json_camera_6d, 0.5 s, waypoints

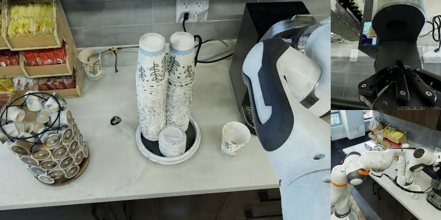R 349 -190 723, 15 -31 94, -99 -9 12, 1. Camera 850, -1 -60 -80
{"arm": {"position": [0.349, -0.190, 0.723], "rotation": [-0.045, 0.947, 0.318, -0.988, -0.089, 0.125], "gripper": 0.001}}

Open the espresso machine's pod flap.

{"arm": {"position": [0.347, -0.212, 0.715], "rotation": [-0.083, 0.941, 0.329, -0.986, -0.125, 0.107], "gripper": 0.000}}
